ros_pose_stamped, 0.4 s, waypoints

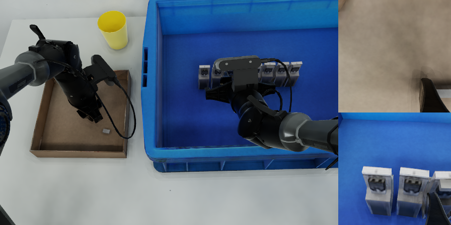R 388 -98 82, 83 8 -55, 9 -100 0, 25. L 331 247 20, -3 1 -100, -78 -63 1, 27. Camera -19 -1 715, 45 7 -89, 3 -100 -6
right_pose: {position: {x: 0.3877, y: -0.0975, z: 0.0823}, orientation: {x: -0.880, y: -0.042, z: -0.472, w: 0.023}}
right_gripper: {position: 0.0255}
left_pose: {position: {x: 0.3312, y: 0.2466, z: 0.0201}, orientation: {x: 0.903, y: -0.430, z: -0.015, w: 0.001}}
left_gripper: {position: 0.0270}

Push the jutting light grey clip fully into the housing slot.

right_pose: {position: {x: 0.3869, y: -0.0986, z: 0.0852}, orientation: {x: -0.878, y: -0.041, z: -0.477, w: 0.022}}
right_gripper: {position: 0.0000}
left_pose: {position: {x: 0.3311, y: 0.2467, z: 0.0165}, orientation: {x: 0.905, y: -0.425, z: -0.015, w: 0.001}}
left_gripper: {position: 0.0266}
